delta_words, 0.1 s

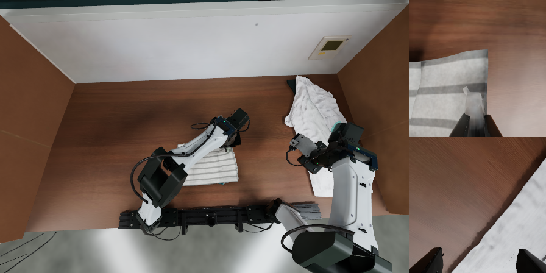R 396 632 156, 12 97 21, 71 -24 66, 49. L 111 710 249, 23 96 14, 97 -24 6, 12. Camera 804, 0 93 37, 100 1 0

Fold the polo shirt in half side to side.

R right 0 open 1 L left 16 up 64 near 8 tipnear 4 cw 4 tipright 14 close 12
